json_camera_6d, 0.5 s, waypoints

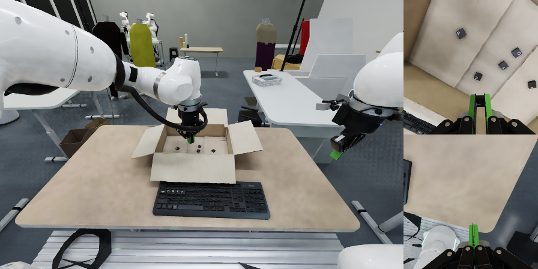R 446 67 514, -2 79 61, 94 -20 28, 0. L -49 25 711, -2 78 62, 82 -35 46, 14. Camera 574, 2 -79 -61
{"right": {"position": [0.446, 0.067, 0.514], "rotation": [-0.342, -0.580, 0.739, 0.940, -0.198, 0.279], "gripper": 0.000}, "left": {"position": [-0.049, 0.025, 0.711], "rotation": [-0.574, -0.516, 0.636, 0.819, -0.347, 0.458], "gripper": 0.014}}

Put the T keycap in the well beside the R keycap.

{"right": {"position": [0.446, 0.067, 0.514], "rotation": [-0.342, -0.581, 0.739, 0.939, -0.197, 0.280], "gripper": 0.000}, "left": {"position": [-0.051, 0.024, 0.672], "rotation": [-0.232, -0.610, 0.758, 0.972, -0.133, 0.192], "gripper": 0.000}}
